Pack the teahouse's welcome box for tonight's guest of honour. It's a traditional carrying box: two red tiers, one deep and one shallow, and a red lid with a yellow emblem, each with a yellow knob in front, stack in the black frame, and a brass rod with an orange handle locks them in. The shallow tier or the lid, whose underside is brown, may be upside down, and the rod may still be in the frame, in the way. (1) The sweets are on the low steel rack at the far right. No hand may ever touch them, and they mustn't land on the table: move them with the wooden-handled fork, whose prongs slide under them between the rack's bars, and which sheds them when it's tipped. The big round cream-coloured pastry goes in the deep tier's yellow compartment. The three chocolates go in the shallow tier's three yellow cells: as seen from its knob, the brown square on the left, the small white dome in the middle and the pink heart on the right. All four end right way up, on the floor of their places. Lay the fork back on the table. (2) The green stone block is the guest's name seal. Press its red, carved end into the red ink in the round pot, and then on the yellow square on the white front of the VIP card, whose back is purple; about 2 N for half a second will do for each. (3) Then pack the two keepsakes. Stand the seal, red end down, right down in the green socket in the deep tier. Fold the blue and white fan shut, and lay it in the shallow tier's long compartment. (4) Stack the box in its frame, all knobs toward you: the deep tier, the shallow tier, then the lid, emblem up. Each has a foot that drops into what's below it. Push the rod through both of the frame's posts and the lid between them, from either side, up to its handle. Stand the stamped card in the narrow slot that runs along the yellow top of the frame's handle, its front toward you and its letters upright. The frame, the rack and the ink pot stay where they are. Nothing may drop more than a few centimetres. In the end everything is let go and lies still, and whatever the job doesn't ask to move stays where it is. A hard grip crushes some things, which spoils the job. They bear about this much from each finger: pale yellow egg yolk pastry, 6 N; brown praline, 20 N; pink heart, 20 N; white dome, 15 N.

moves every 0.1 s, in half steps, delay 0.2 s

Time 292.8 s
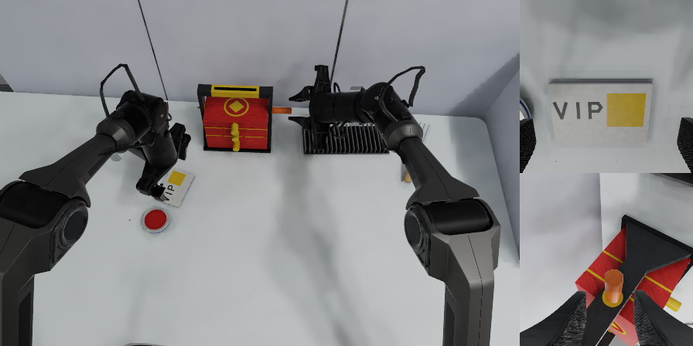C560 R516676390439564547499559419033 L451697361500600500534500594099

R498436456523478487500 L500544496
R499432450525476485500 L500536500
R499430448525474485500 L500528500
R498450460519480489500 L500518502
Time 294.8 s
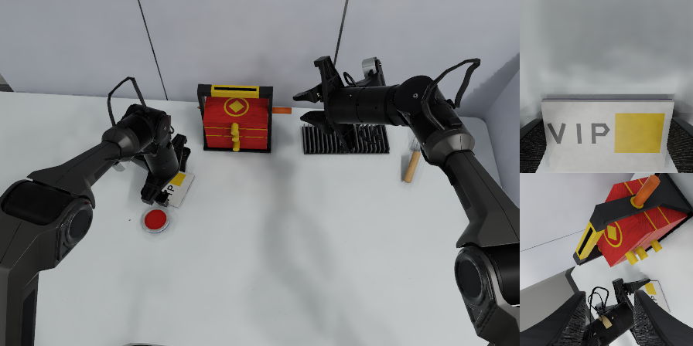C560 R517649371435560547535578448033 L451705360500600500534500594083

L502480502
L502468502
L502456500
L502454498
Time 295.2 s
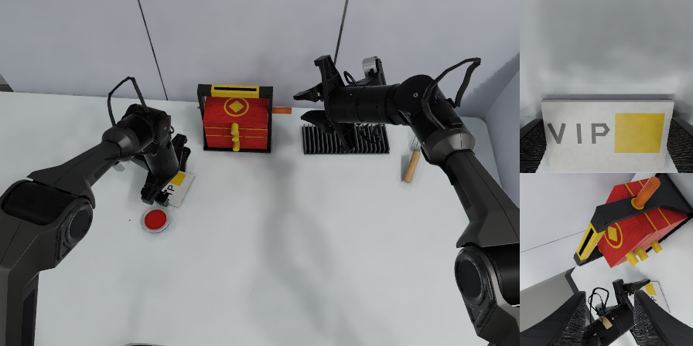C560 R518648371436560547535578448033 L451704360500600500534500594083

L502454498
L517458489504510494490
L533462476507520490490
L549464471511530483490
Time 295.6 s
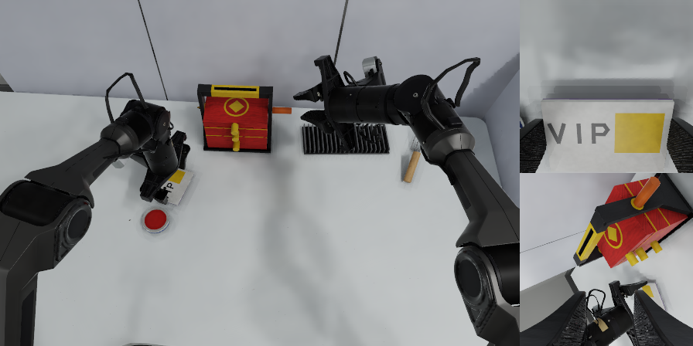C560 R518648371436560547535578448033 L451701359501600500535500594083

L563468475517536479490
L573468482521540477490
L578466490525542477490
L580464496529540476490
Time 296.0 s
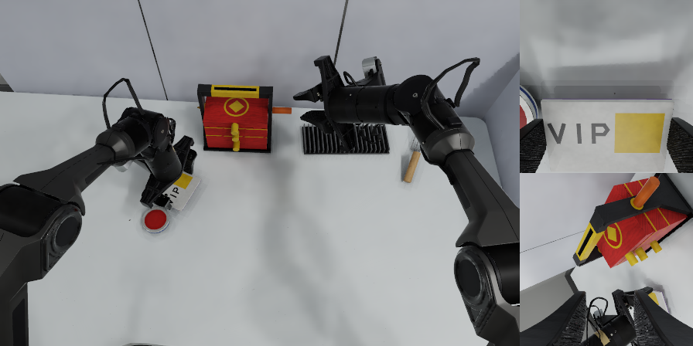C560 R517648371436561547535578448033 L458699355509599504549492587083

L582464500531540476490
L580462504535538478490
L578460506537538480490
L577456510539536482490
